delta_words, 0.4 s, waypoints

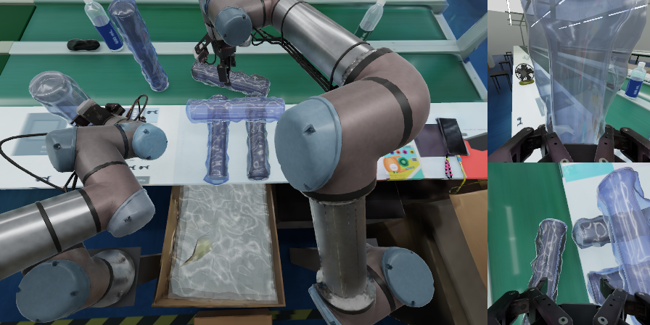R -34 613 584, 13 99 -1, -19 2 -98, 87. L -434 540 337, -80 42 43, 47 0 88, 63. Camera 743, 2 93 36, 100 -3 0

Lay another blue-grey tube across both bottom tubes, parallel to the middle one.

R left 2 down 49 away 78 tipaway 1 cw 7 tipleft 7 close 1 L right 0 close 41
